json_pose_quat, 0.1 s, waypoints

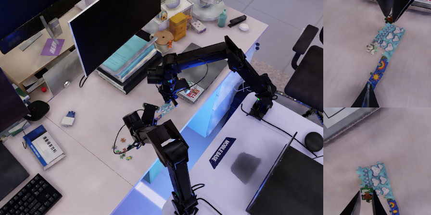R 351 -39 44, 1 0 -100, -89 46 -1, 13. L 345 80 27, 25 -72 -65, -94 -33 0, 0. Camera -120 610 1219, 33 -43 -84, -79 -61 0
{"right": {"position": [0.351, -0.039, 0.044], "rotation": [0.004, -0.521, 0.854, -0.005], "gripper": 0.013}, "left": {"position": [0.345, 0.080, 0.027], "rotation": [0.244, 0.741, -0.523, 0.342], "gripper": 0.000}}

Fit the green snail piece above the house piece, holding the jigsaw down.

{"right": {"position": [0.357, 0.011, 0.034], "rotation": [0.005, -0.619, 0.785, 0.005], "gripper": 0.009}, "left": {"rotation": [0.247, 0.741, -0.522, 0.343]}}
